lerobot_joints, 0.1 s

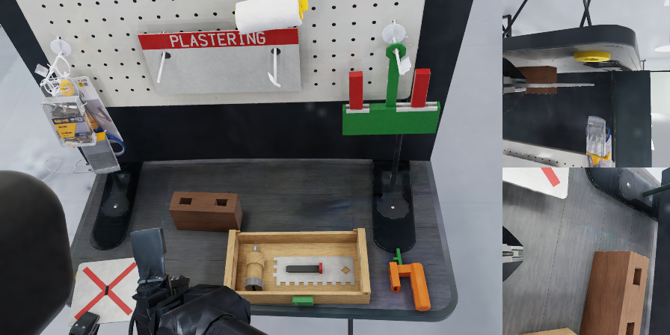R joints -24 -5 67 -71 -60 18 -49, 431 75 32, 66 14 -74, 20 -98 -1, 5. L joints 17 30 -34 -75 117 -10 -46, 349 215 46, 96 -27 1, -1 0 100, 3. Camera 9 -202 883, 63 14 -76, 8 -99 -12
{"right_j1.pos": -24.2, "right_j2.pos": -5.1, "right_j3.pos": 67.3, "right_j4.pos": -71.4, "right_j5.pos": -60.0, "right_j6.pos": 18.4, "right_j7.pos": -49.0, "right_grip.pos": 5, "left_j1.pos": 17.0, "left_j2.pos": 30.2, "left_j3.pos": -33.9, "left_j4.pos": -75.5, "left_j5.pos": 117.1, "left_j6.pos": -10.3, "left_j7.pos": -45.7, "left_grip.pos": 3}

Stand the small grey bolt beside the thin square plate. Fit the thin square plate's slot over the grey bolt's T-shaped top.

{"right_j1.pos": -25.8, "right_j2.pos": -5.0, "right_j3.pos": 70.8, "right_j4.pos": -69.1, "right_j5.pos": -62.4, "right_j6.pos": 15.6, "right_j7.pos": -48.8, "right_grip.pos": 0, "left_j1.pos": 17.0, "left_j2.pos": 30.2, "left_j3.pos": -33.9, "left_j4.pos": -75.5, "left_j5.pos": 117.1, "left_j6.pos": -10.3, "left_j7.pos": -45.7, "left_grip.pos": 0}
